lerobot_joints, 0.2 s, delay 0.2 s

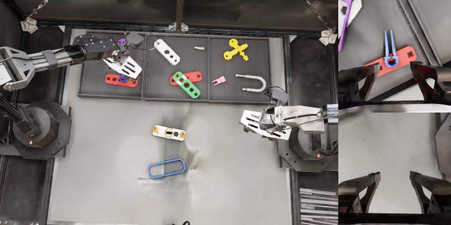R joints -2 -25 51 -2 64 107, 11 -269 102, -1 0 -100, -32 -95 0, 49. L joints 36 7 27 2 56 -23, 210 188 62, 1 -2 -100, -51 -86 1, 50. Camera -164 10 1061, 23 1 -97, 5 -100 0
{"right_j1.pos": -2.1, "right_j2.pos": -24.7, "right_j3.pos": 51.2, "right_j4.pos": -1.6, "right_j5.pos": 63.7, "right_j6.pos": 107.3, "right_grip.pos": 94, "left_j1.pos": 36.3, "left_j2.pos": 6.6, "left_j3.pos": 26.6, "left_j4.pos": 2.2, "left_j5.pos": 56.4, "left_j6.pos": -22.7, "left_grip.pos": 96}

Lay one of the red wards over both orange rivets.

{"right_j1.pos": -2.1, "right_j2.pos": -24.7, "right_j3.pos": 51.2, "right_j4.pos": -1.6, "right_j5.pos": 63.7, "right_j6.pos": 107.3, "right_grip.pos": 95, "left_j1.pos": 37.0, "left_j2.pos": 7.5, "left_j3.pos": 27.6, "left_j4.pos": 2.2, "left_j5.pos": 56.2, "left_j6.pos": -22.6, "left_grip.pos": 96}
